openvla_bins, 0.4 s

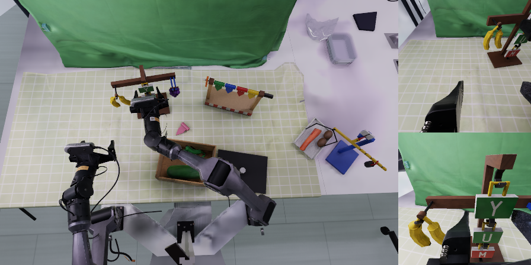R -204 -158 927, -22 -86 46, 98 -19 11, 74. L -368 43 861, -7 -61 79, 100 -1 7, 96. Camera 1045, 6 -30 -95

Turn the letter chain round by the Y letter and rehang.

129 127 126 128 128 128 183 128 128 128 128 128 128 251
